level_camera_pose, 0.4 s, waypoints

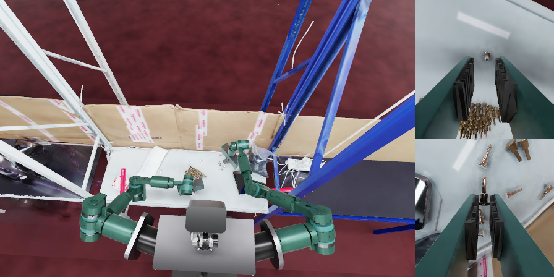R 161 1463 583, 2 100 8, -58 -5 81, 10. L -86 1447 369, 1 100 0, -96 1 -29, 19. Camera 1517, 1 89 46, 100 -1 0
R540866396502600508442495581010 L478862342501600500404501471019

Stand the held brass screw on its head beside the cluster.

R532868382482598495455497589008 L478863342500600500405500470019
